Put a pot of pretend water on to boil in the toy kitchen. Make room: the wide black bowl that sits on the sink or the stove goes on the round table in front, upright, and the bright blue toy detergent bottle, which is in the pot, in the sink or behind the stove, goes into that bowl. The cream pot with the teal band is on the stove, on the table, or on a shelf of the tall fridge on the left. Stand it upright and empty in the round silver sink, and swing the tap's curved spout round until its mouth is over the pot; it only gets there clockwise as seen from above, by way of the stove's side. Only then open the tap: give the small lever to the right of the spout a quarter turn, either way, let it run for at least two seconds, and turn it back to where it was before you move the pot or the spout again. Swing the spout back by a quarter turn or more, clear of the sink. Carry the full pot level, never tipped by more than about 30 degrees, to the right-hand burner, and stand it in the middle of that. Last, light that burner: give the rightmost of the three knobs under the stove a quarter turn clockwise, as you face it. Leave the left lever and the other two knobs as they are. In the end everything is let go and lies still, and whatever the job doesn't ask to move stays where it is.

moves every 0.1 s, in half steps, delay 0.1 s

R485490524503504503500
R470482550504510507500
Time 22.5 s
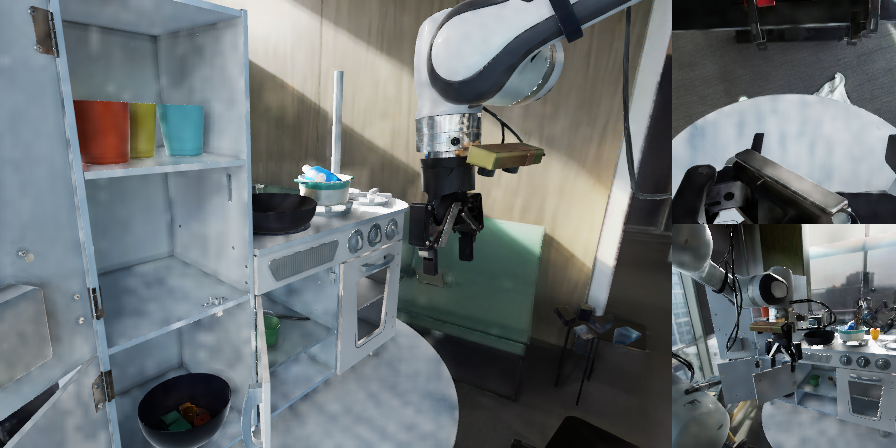C516 R542557386511599490423502437087e611460304

R465478555504510509500
R458474571505514511490
R452472578505516513490
R446470588505518515493
R454476571503516512500
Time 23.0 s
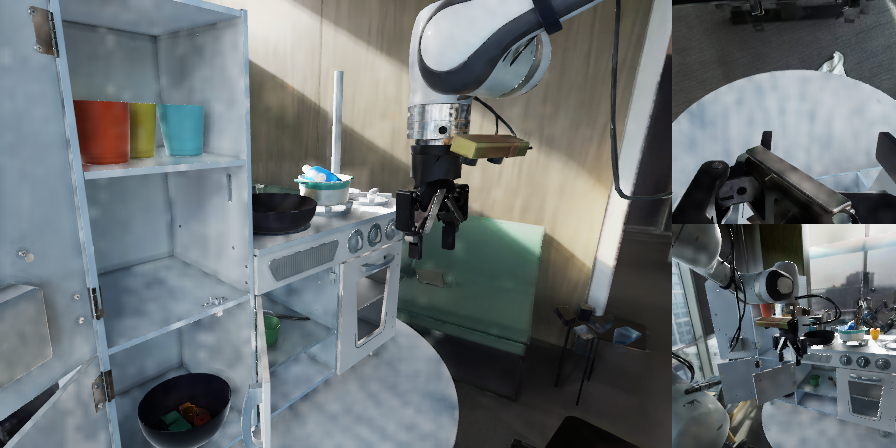C516 R536552397503600494419499441077e608459309

R454474571503516512495
R451472576505518511495
R445468584505520513500
R454474570505516511500
R454474571503516512494
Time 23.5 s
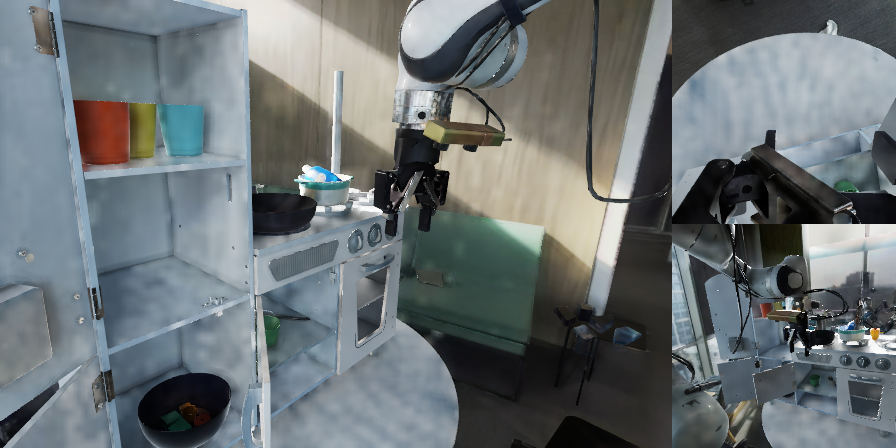C516 R529548408497600498415496447072e603457315

R451474576503516514494
R445468586505518515500
R456474571505516511500
R455474573505516511494
R452472578503516514494
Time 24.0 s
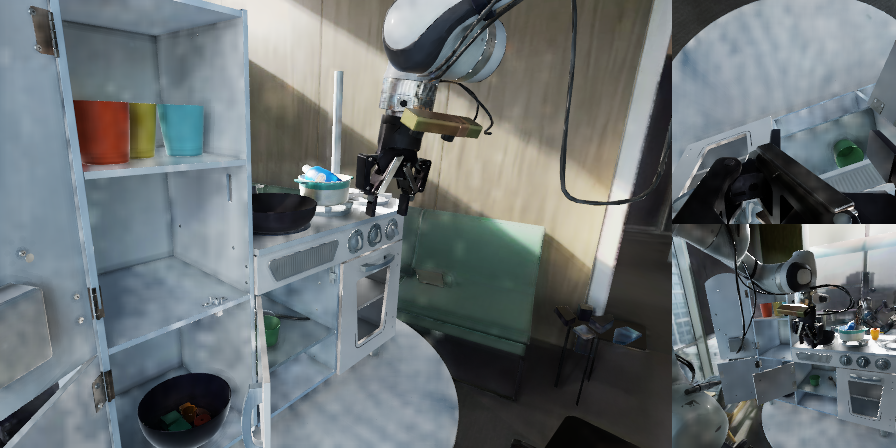C516 R522544420491600502412493454065e598457322

R446468588505518515500
R457474573503514512500
R455474575503516512495
R450474579505516513495
R446468588505518515500
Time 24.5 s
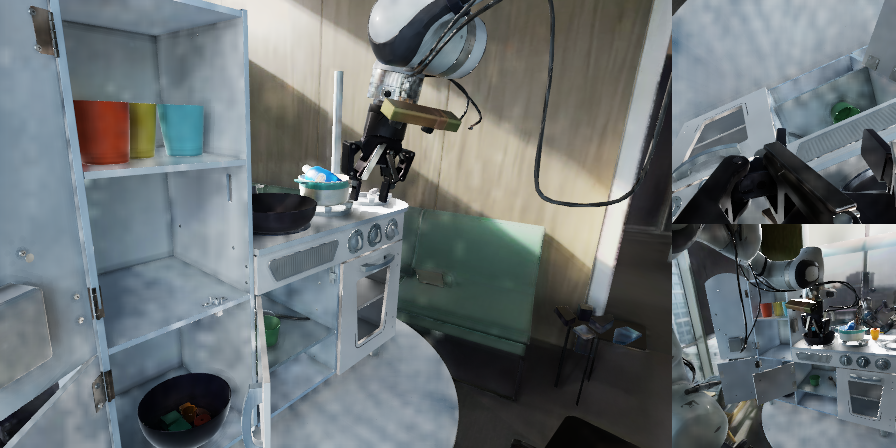C516 R514539431484599506409488460057e593457329

R454474571505514513500
R455474573503516514494
R452472578505516513494
R449468585505518515500
R457474573503514514500
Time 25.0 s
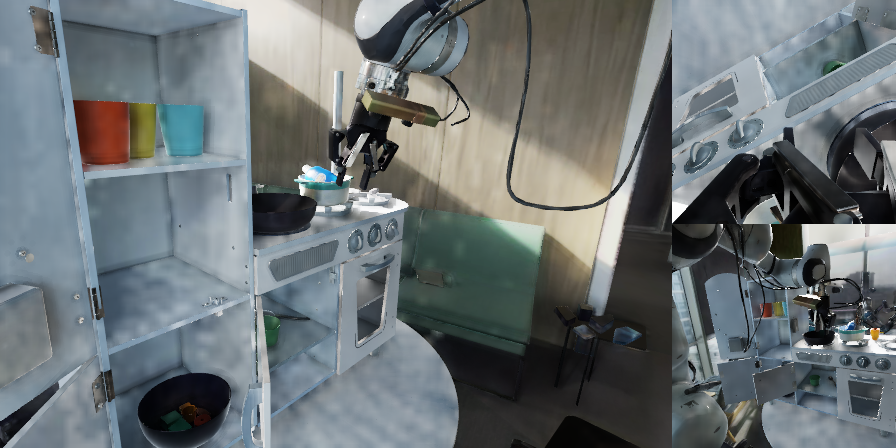C516 R507534443478597512407483467049e588459335

R460478568503514512495
R464480561502512510495
R467480556502512510500
R470482550502510510500
R475484542502508508500
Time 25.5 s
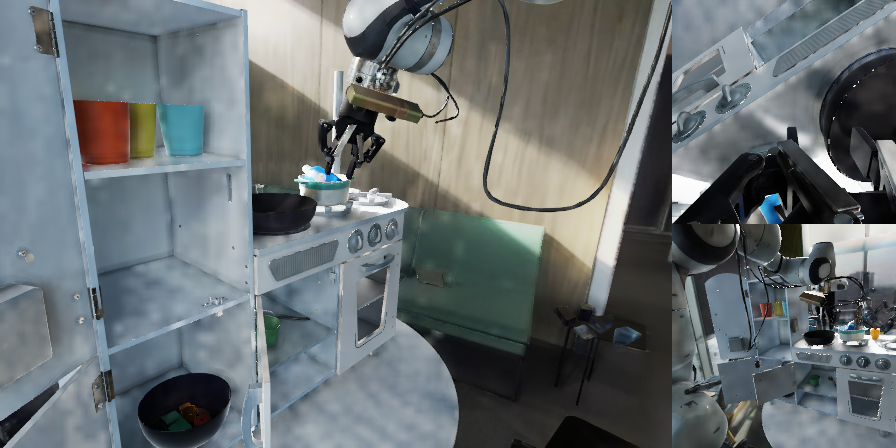C516 R500531454473595516406478472043e583460342

R478486538502508508500
R481488533501508506500
R482488531501506506500
R484488528501506506500
R484488528501506506500
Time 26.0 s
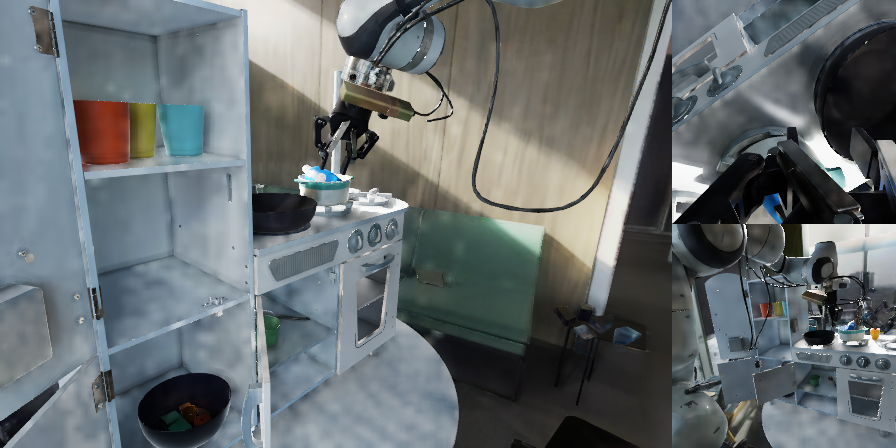C516 R498529458472594518406477474043e582462344

R487490525499506506500
R490492521499506506500
R493494516499504504500
R495496513
R494496511
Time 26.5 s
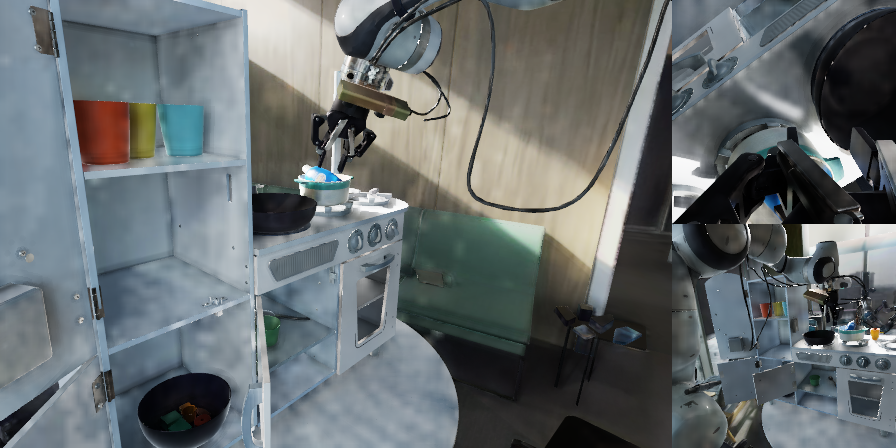C516 R497529460471594519406476475043e581462346

R494496510
R496496509
R497498505
hold
hold
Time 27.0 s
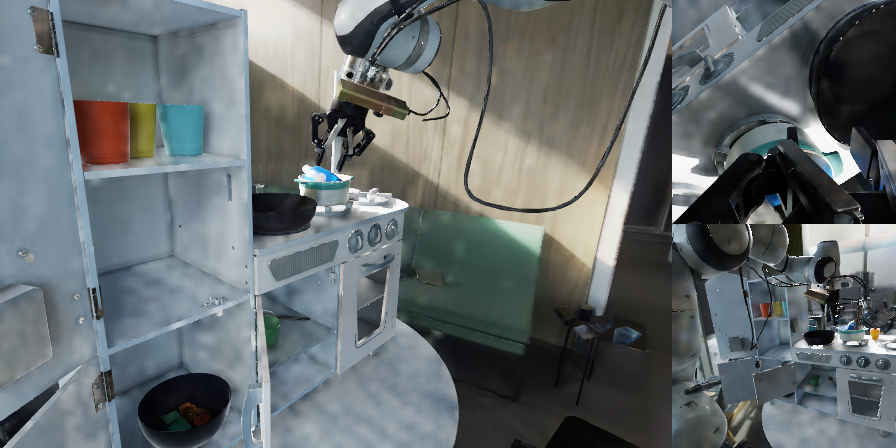C516 R496528461470594519406475476043e580463347

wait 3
R490528494
R479556490500502500500
R477560489
R475572487
R475568489500502500500
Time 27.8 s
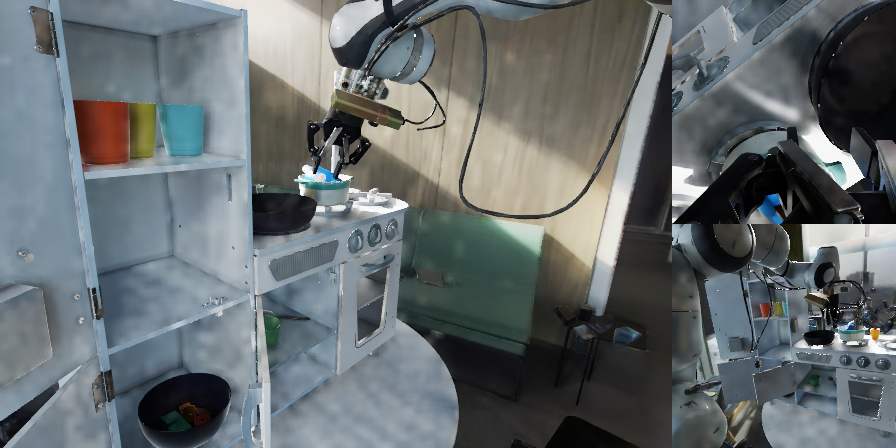C516 R493535461470594519406475478043e578464348

R479562490
R481556490
R488538490
R490530490
R492526492
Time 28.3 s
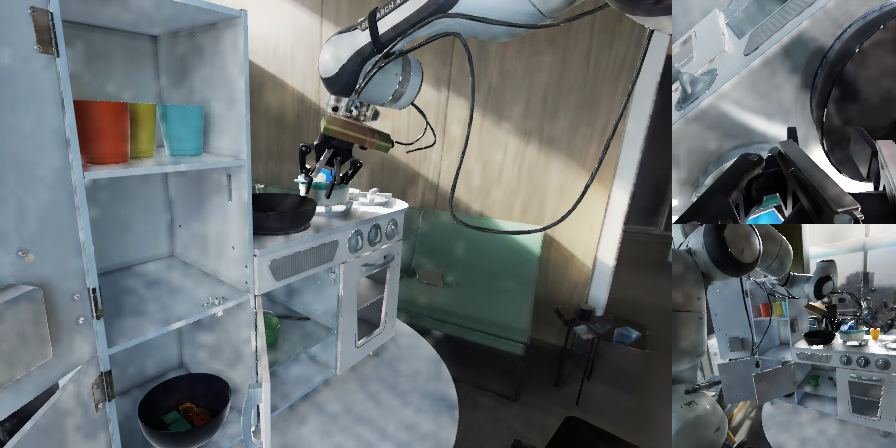C516 R490544462471594519406475478043e576465351

R492524492
R492526492
R492522492
R492522492
R492522492
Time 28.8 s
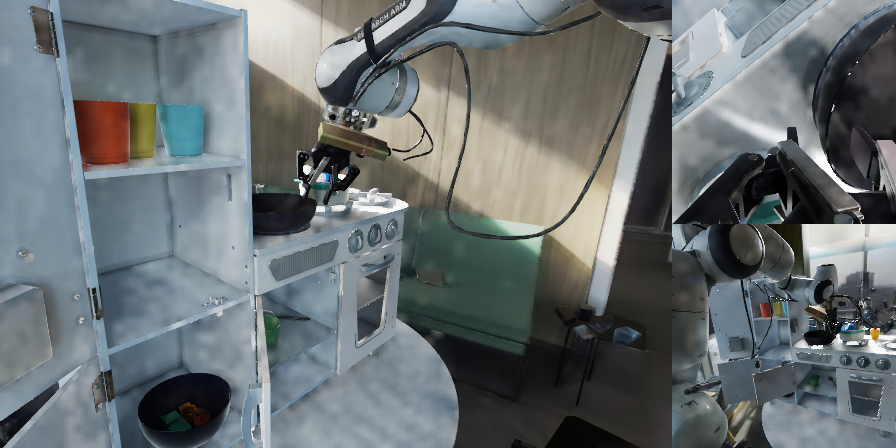C516 R489547462471594519406475479043e575466352

R494518489
R494516489
R495512489
R497508488
R497506488
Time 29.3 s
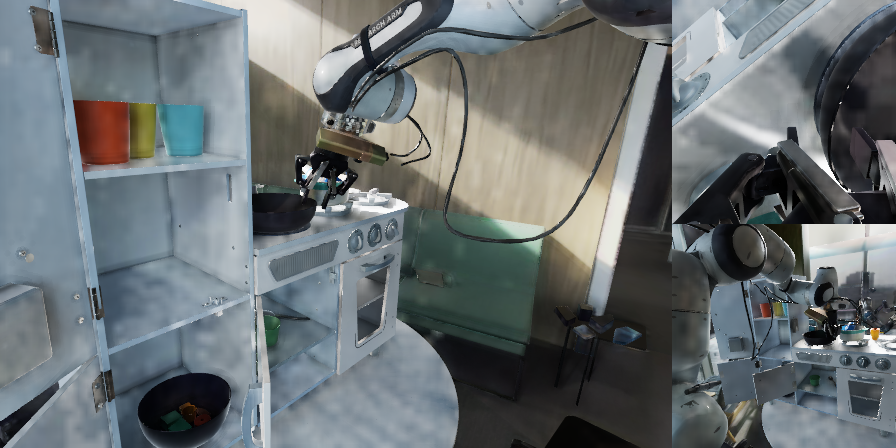C516 R489550463471594519406475479043e574467353

R497504486
R499504488
R500502490
R504498491
R505496493
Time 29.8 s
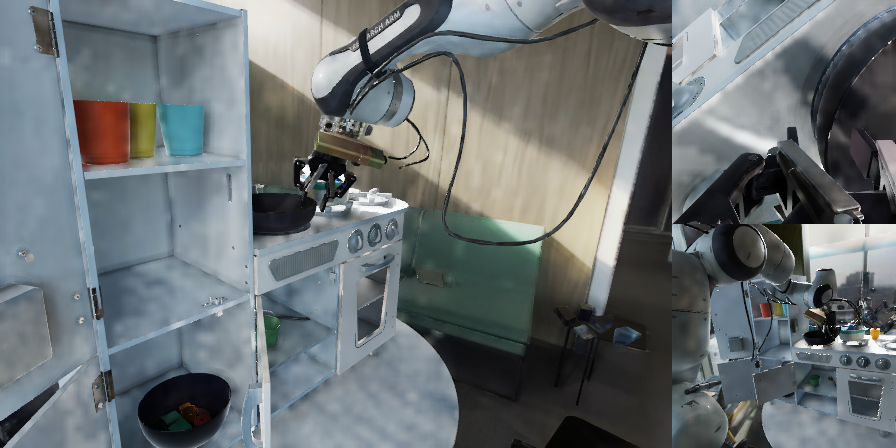C516 R488551462470594519406475478043e574467353

R505494495
R503494497
hold
hold
hold
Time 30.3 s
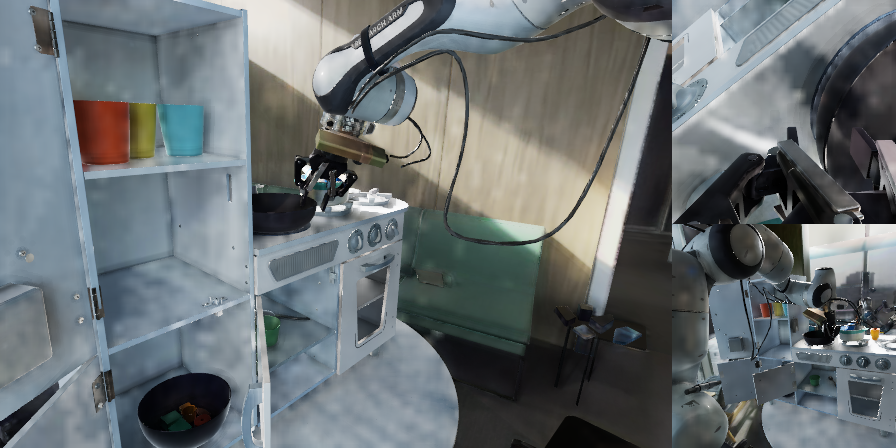C516 R488550461470593519406474478043e574466352

hold
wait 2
R500502502500502500460
R500502502500502500460
R500502502500502500460
R500502502500500500469
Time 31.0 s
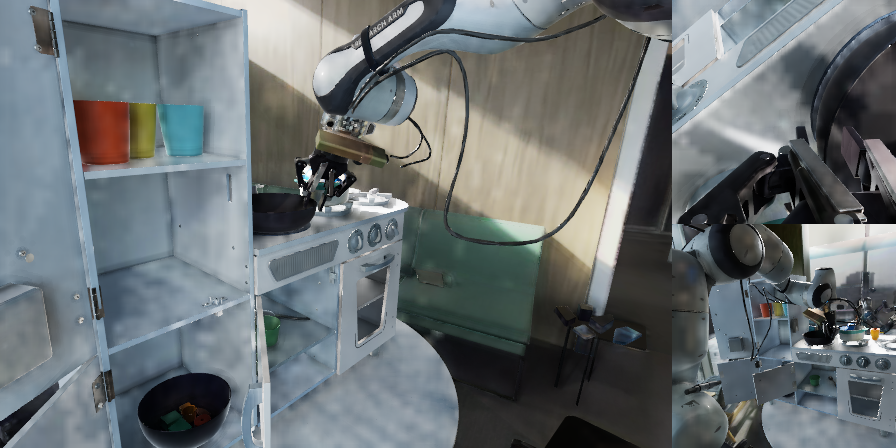C516 R488550461470593519406474478021e575466352

R500502502500500500479
R500502502500500500488
R498500502502500500494
R498498502502500500495
R498498502502500500495
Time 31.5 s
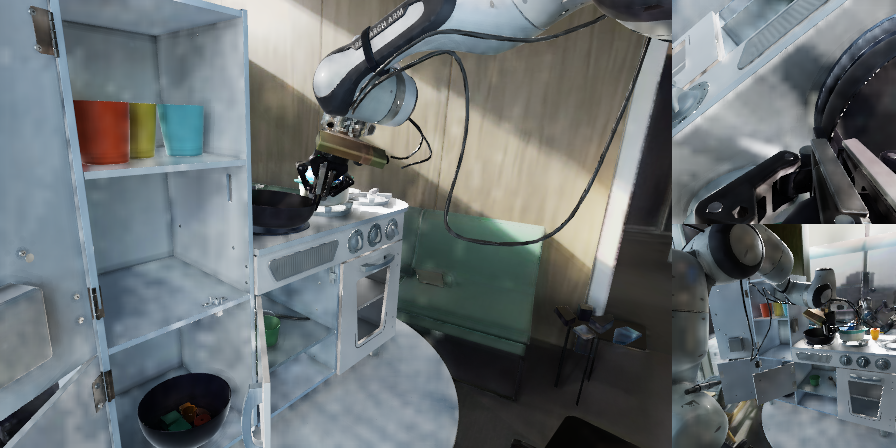C516 R488550461470593519406474479005e574466352

R498498502
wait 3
R488476503
R476454501
R470428504
R473412506
R487432505
R497456505
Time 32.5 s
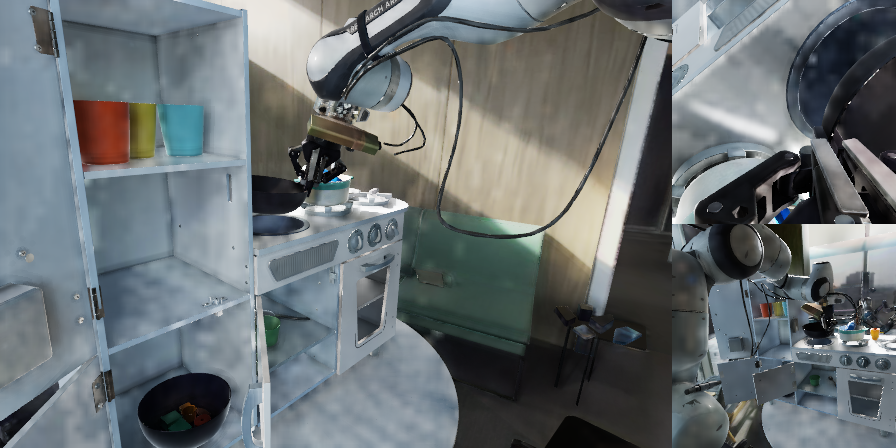C516 R484542461469593521406473478005e574466351

R504482501
R504494501
R504496501
R504496501
R502496502
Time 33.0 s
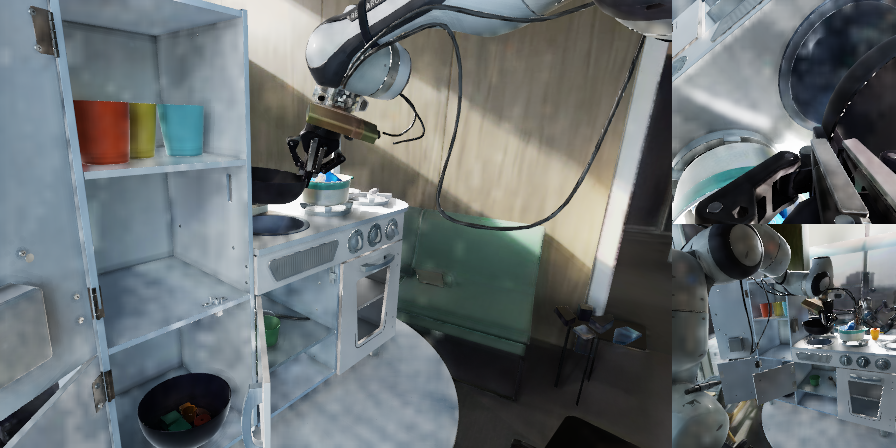C516 R483538462469593521406474478005e574466351

hold
hold
R499502504
R498502502
R500502502
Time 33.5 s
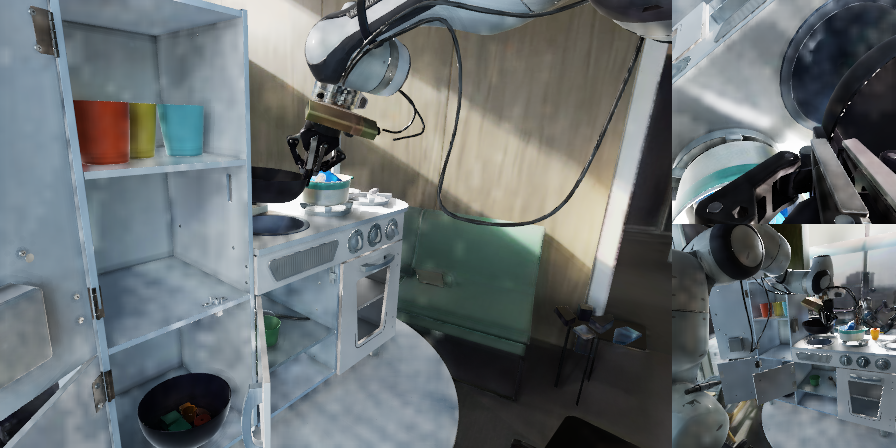C516 R484538462471593520406475478005e574466352

hold
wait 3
R531496493
R559494487500498502495
R566494483
R584494471500494502495
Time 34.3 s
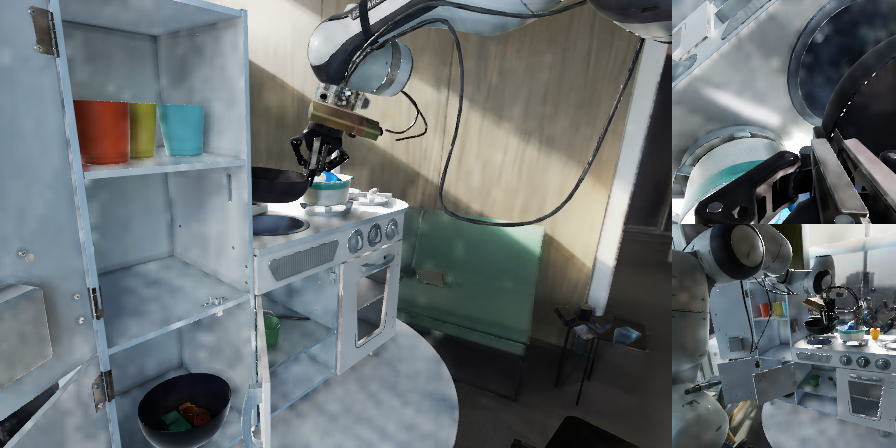C516 R487538463471594520405475480005e575466352

R592494461498492502495
R600494453498492502495
R580496456499492504495
R582496453499492504495
R583498451499492506495
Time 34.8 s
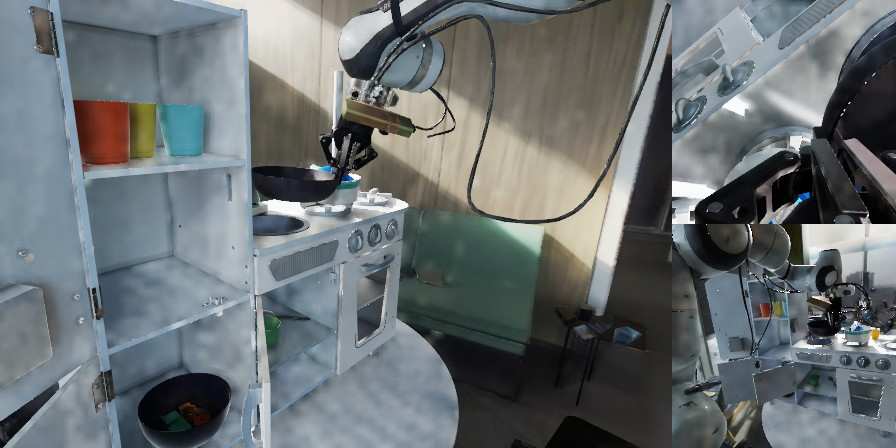C516 R503536461472594520405477478005e582462345

R594498451499490506495
R576500457499492506495
R578498456499492506495
R580498454499492506495
R590498454499490506495
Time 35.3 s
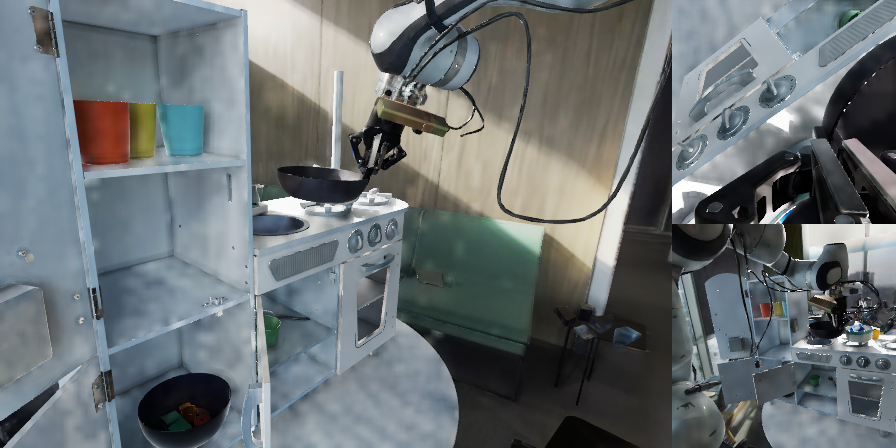C516 R516535458472594520406477476005e588459339

R573498457499492506495
R576500457499492506495
R578504454499492506495
R586508454499490506495
R569508460499492506495
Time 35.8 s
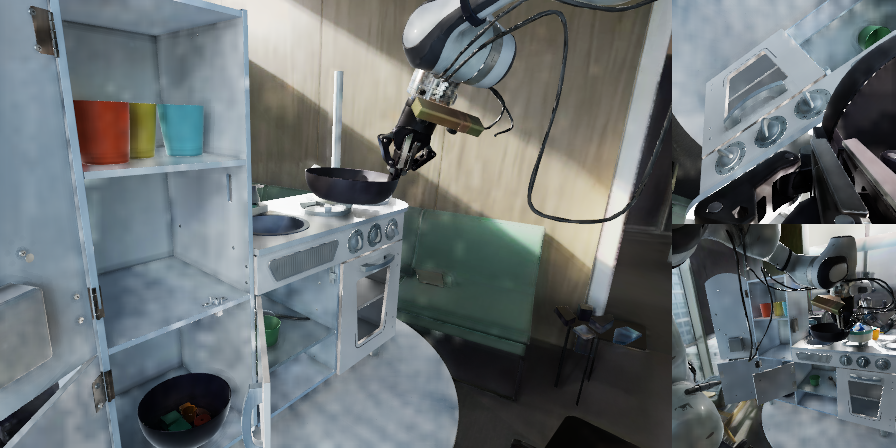C516 R533535455472594519406477474005e594458332

R569516460499492506495
R570524462499490506495
R578534462500490508495
R562528466500490508495
R559540471500492508495
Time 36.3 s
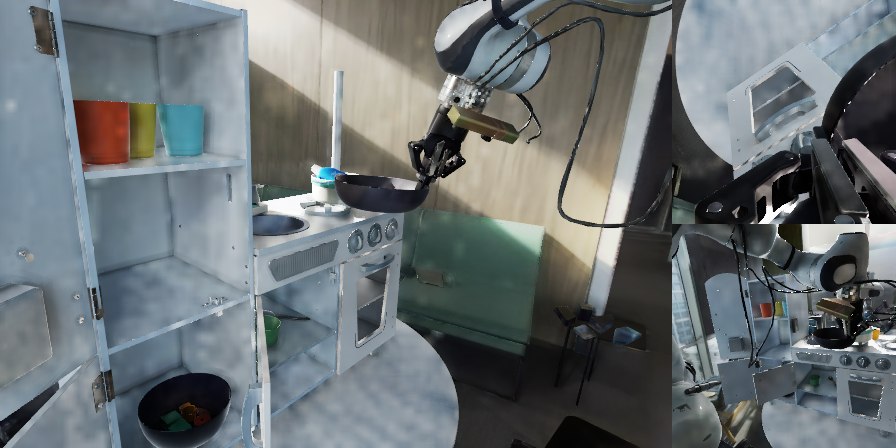C516 R546538453472594517407477472005e598457328

R554550474502490508495
R556564475502490508495
R543552482504492507495
R534560488506494507495
R527570494506494507495
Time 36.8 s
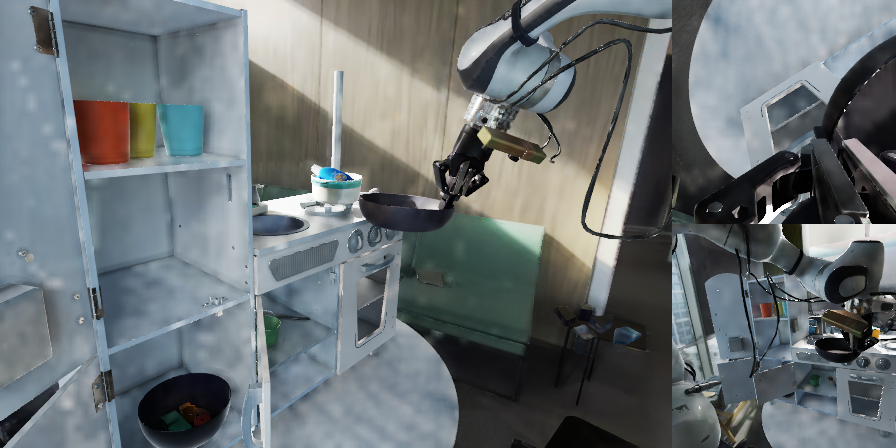C516 R557547450471595514408476469005e601457327

R526584498506492507495
R520572500506494507495
R515578505505494505495
R510584508505494505495
R506594511505494505495
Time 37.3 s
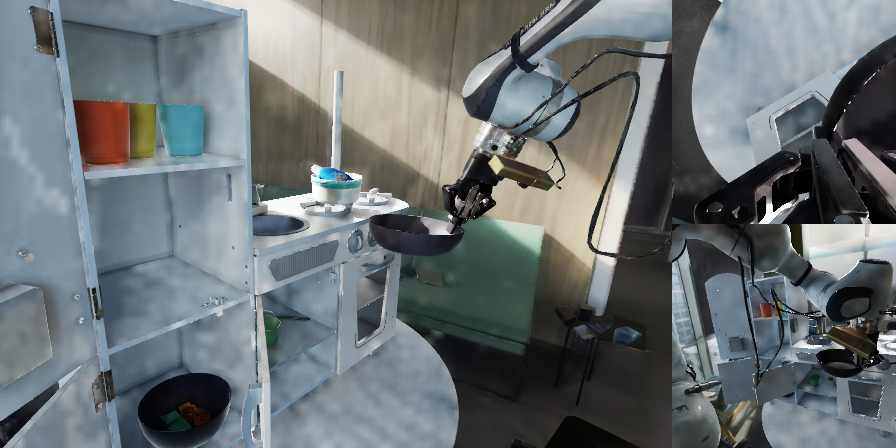C516 R562559450470594513409476467005e600457330

R504578509505496505495
R503582512507496505495
R501586512507496505495
R501596514507494505495
R502578510505496503495
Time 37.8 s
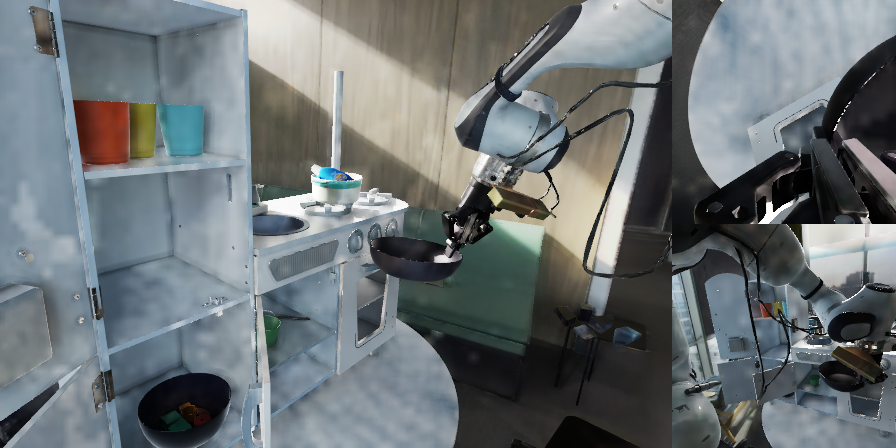C516 R564574452468594513410474464005e596459339

R505582511504496501495
R503584516506496501495
R504592520506496501495
R504576520506496501495
R505580521506496499495
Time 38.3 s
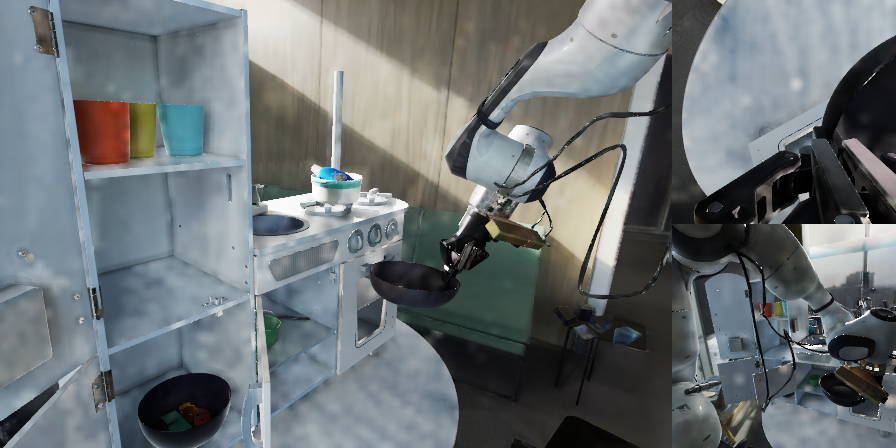C516 R564589453467594511411473462005e590462349

R503582524506496499495
R504592526508496500495
R505576521506498499495
R509582523506498499495
R511586524506498499495
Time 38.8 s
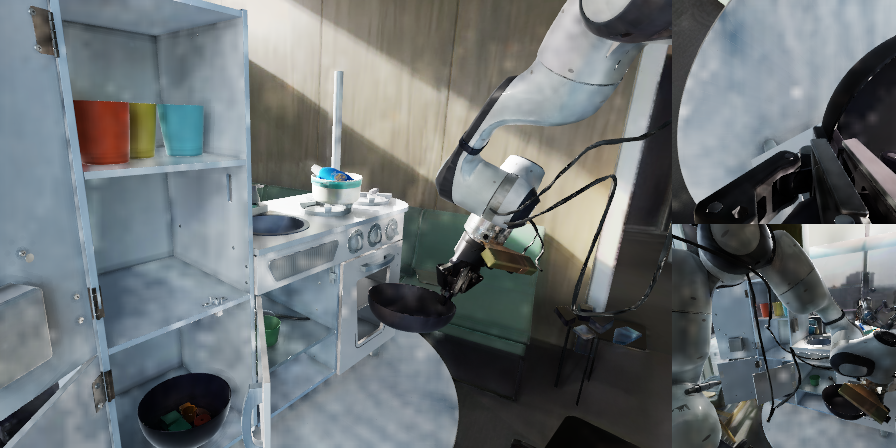C516 R564603455466594510412473460005e584467359

R512594526508496500495
R513578522506498499495
R515582521506498499495
R513584524506498499495
R512592526508498498495
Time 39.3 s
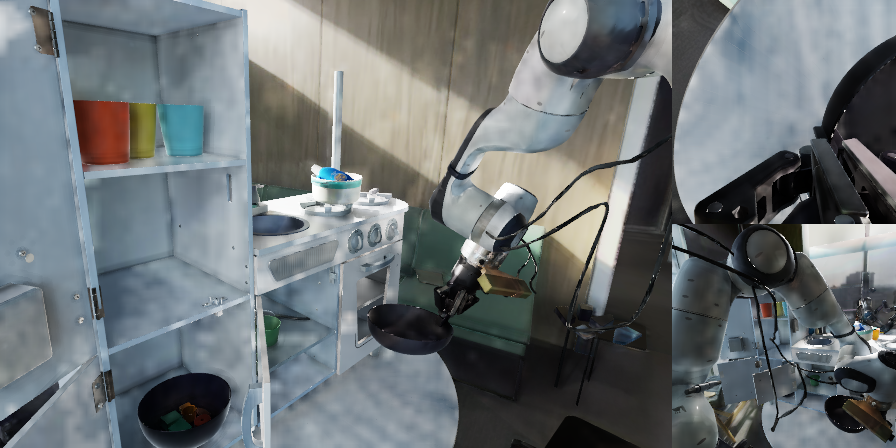C516 R565618458466593510413472458005e580475370

R513576522506498499495
R515582521505498497495
R515586521505498497495
R515596523508498498495
R514576519508498498495
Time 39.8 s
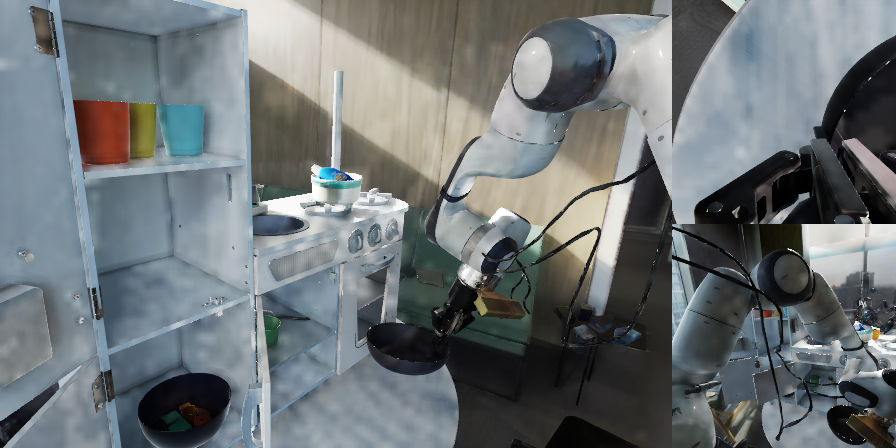C516 R565632460465593509414472456005e578484379

R514580517506500499495
R514582517505500497495
R512574516505500497495
R513574512507500496495
R512568510507502496495
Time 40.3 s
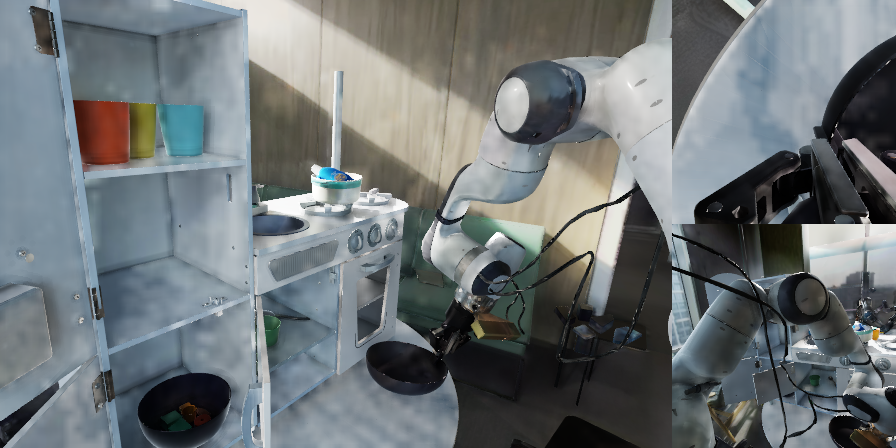C516 R566646462465593508415472455005e578494387

R512560508507502496495
R513546505505502497495
R513538505505502497495
R513530505505502497495
R513526503506502499495
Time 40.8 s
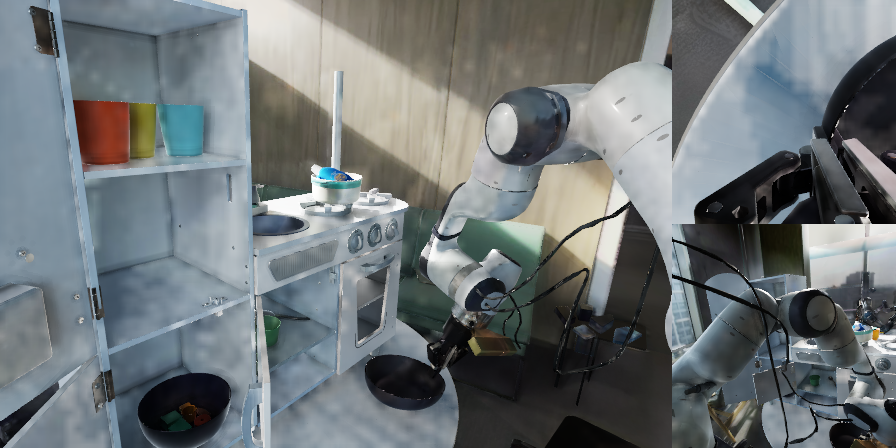C516 R566655463465593508415472455005e578501392

R513524501505502497495
R515522501505502497495
R515522501505502497495
R513518501505502497495
R514516499505502497495
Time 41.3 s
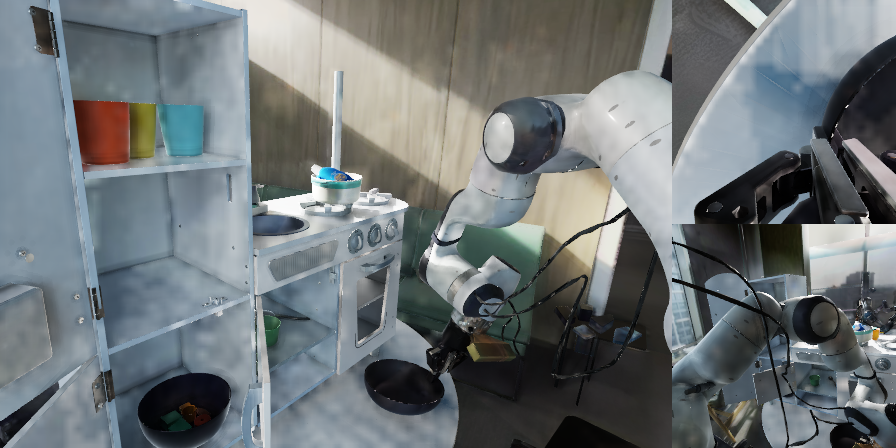C516 R565659463464593508415472455005e578504394

R514514499507502496495
R514510499507502496495
R514506499505502497495
R514504499505502497495
R514502499505502497495
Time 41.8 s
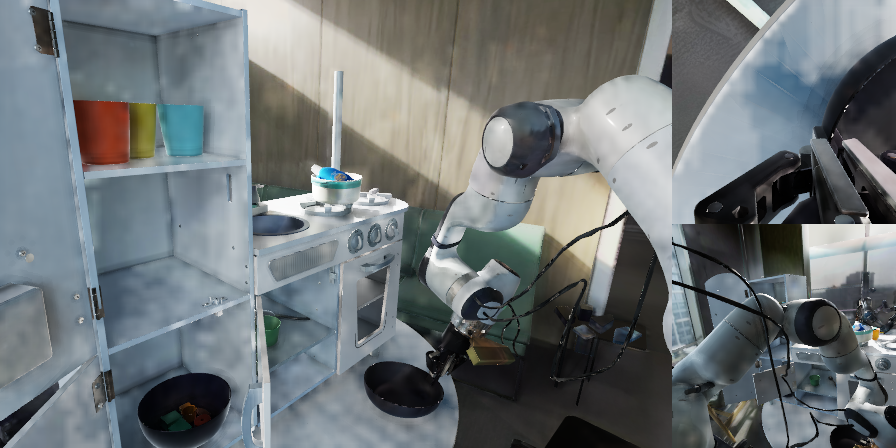C516 R565661463464593509415472455005e578506394

R514502497505502497495
R511502495
R508502492
R504500491
R502498491
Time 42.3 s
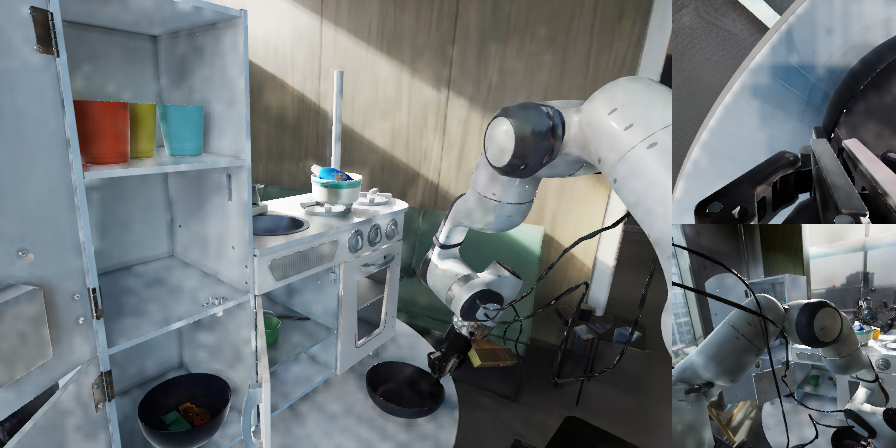C516 R567661464465593512415474455005e579506395

R501498494
R499496496
R500496498
R500494498
R500494498
R500494498
R500494498
R500494500
R500496500
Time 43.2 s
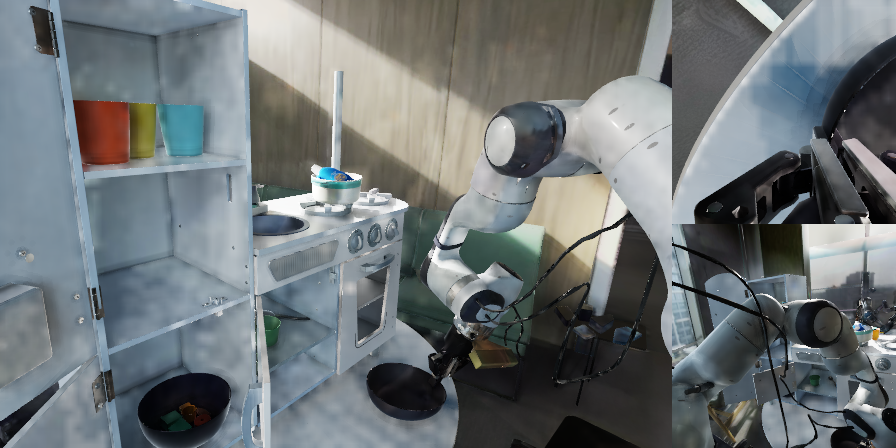C516 R567661463466593512415474455005e579506395

hold
hold
hold
hold
R500502500498500500526
R500502500500500500526
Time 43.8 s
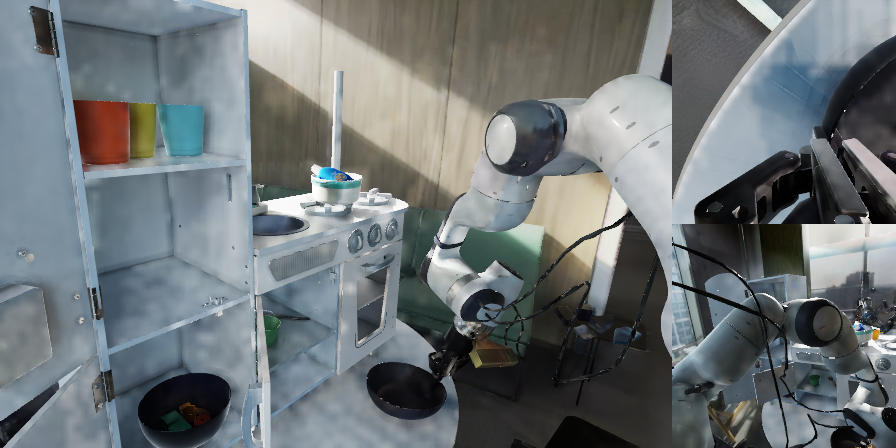C516 R567661463466593512415474455007e579505394

R500502500500500500524
R500502500500500500515
R500502500500500500506
hold
hold
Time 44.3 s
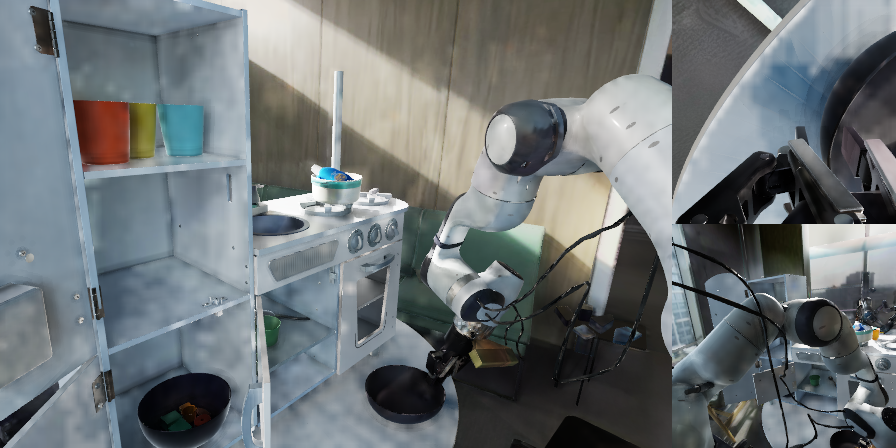C516 R567661463466593512415474455031e579504394

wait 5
R507472496
R515444495
R519404492500498500500
R518372490500496500500
R509346484500492500500
R499332478500490500500
R492326471500488498500
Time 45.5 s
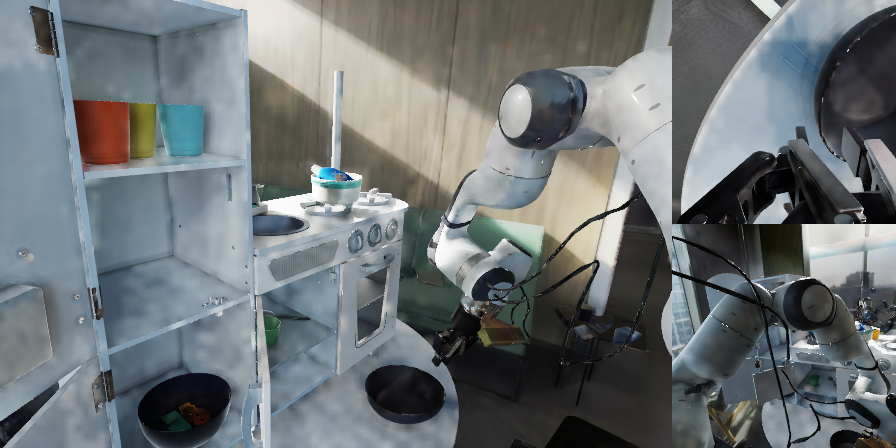C516 R570645465466593514416476452031e581494388

R491326467502488498500
R490326465502488498500
R492328465502488498500
R495330466500490498500
R495332468500490500500
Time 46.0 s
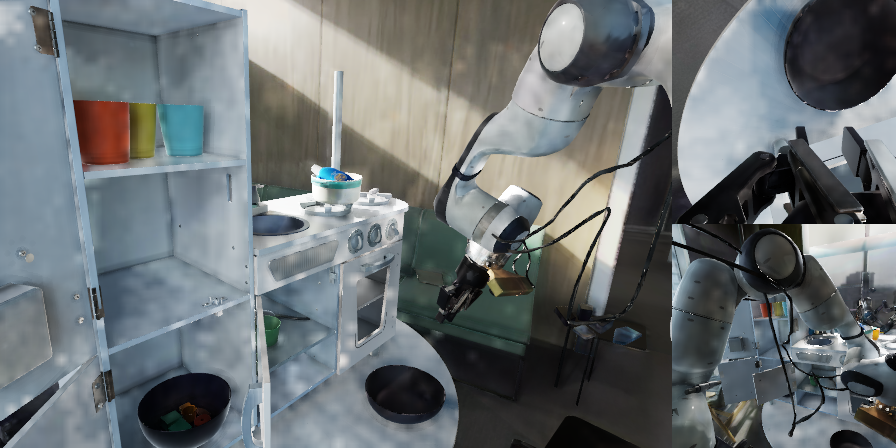C516 R569611464466593515420480443031e584473368

R495334468502490500500
R496334470502490498500
R494336473502490498500
R492336475502490498500
R491336477503490497500
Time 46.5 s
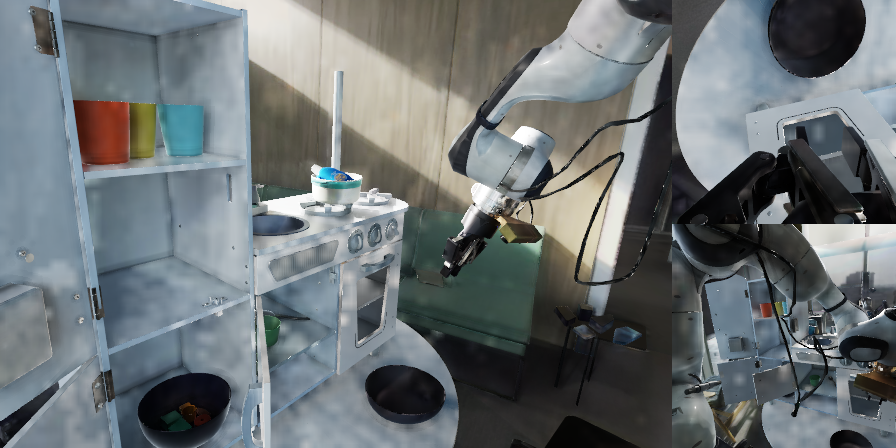C516 R567584462465593515425482437031e590463351

R488338482503490497500
R480340492503488495500
R474342502503488495500
R462346514505488495500
R452352525505488495500
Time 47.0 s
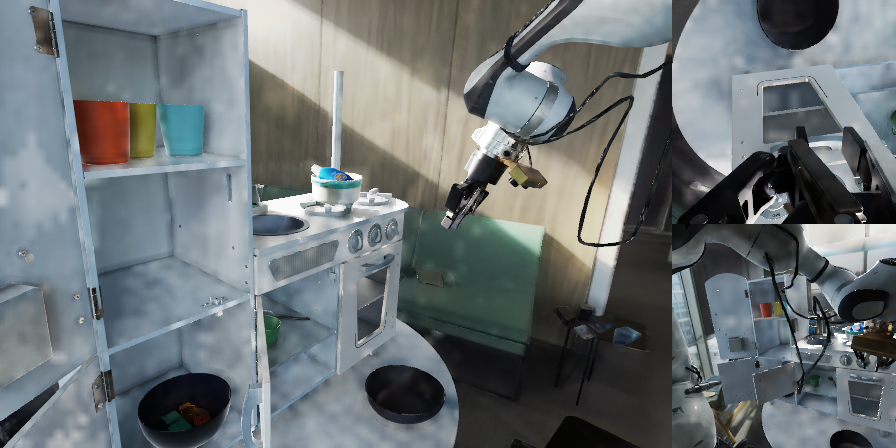C516 R563555460464592516431485429031e597458336

R436362535505488493508
R424370543504486491508
R410386557506486490510
R400400567506486490500
R403430572504490489508
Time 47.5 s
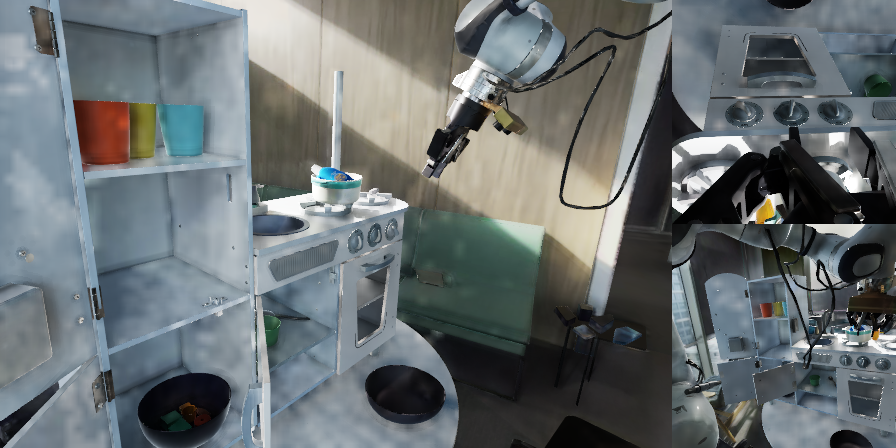C516 R549529464461590518439490421042e597458334

R410452575502492489505
R418468573502494489500
R442482562500496490500
R442486560500498490505
R436486561500498490505
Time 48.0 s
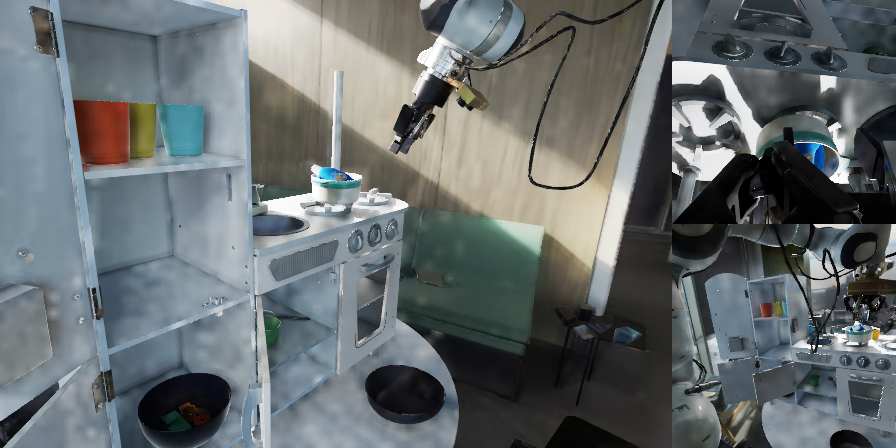C516 R532519473462590519446494416051e590460344

R424484564500496492500
R438488555500498492500
R433494558500498492506
R429498561500498492506
R424498564500498492500
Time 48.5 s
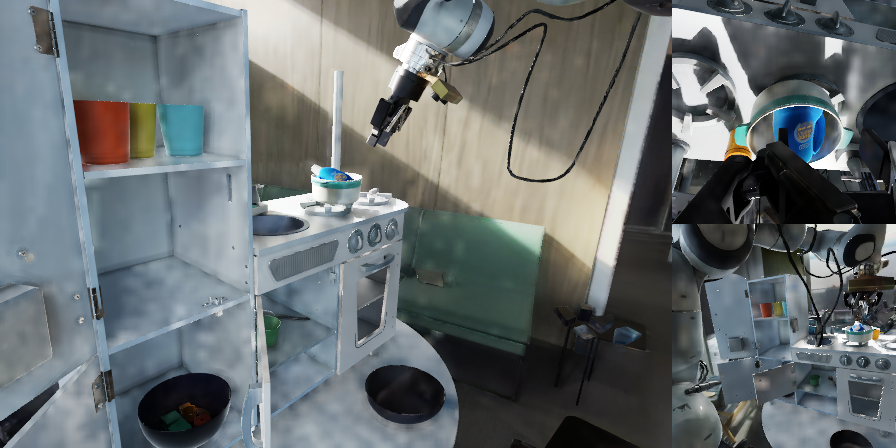C516 R522517479462590519449496414058e584464352

R435500557500500492500
R440502554501500494505
R448504550501500494505
R455502545501500494500
R460502540501502494500
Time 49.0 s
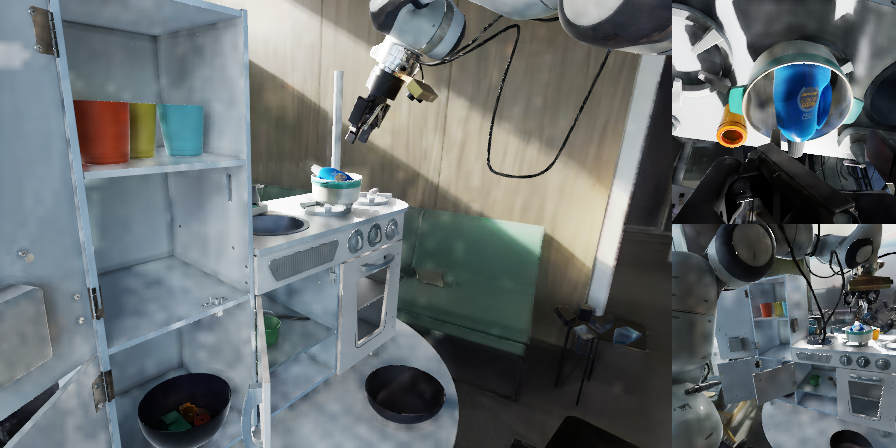C516 R510516486462590519452498412065e578469361

R465502534501502494500
R470502529499502494500
R473504526499502494500
R477504526499504494500
R479504525499504494500
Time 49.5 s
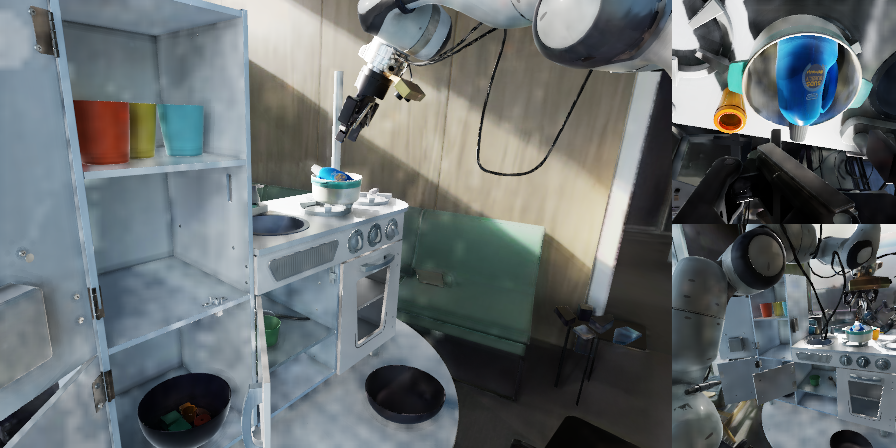C516 R505516489462590519454499411065e575473365

R478506523499504494500
R482506520499504494500
R487506517499504494500
R493506514499504494500
R496506511499506494500
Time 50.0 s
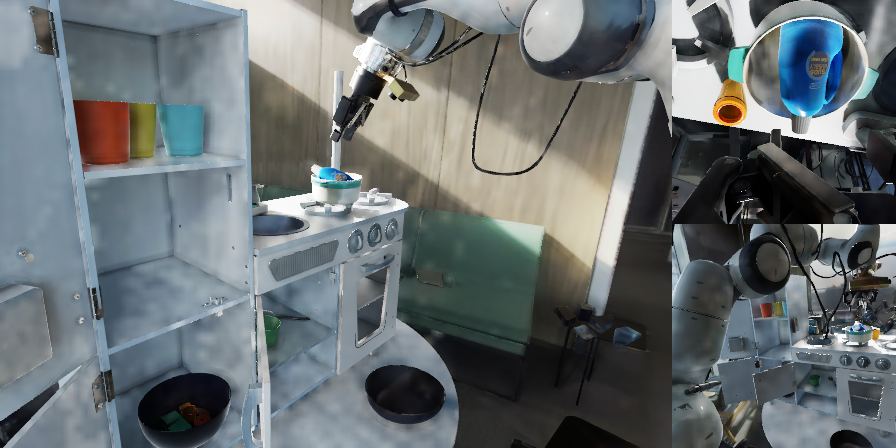C516 R502516492462590519455500411065e573476368

R496506509499506494500
R498506509499506494500
R498506509499504494500
R497504507
R497502505
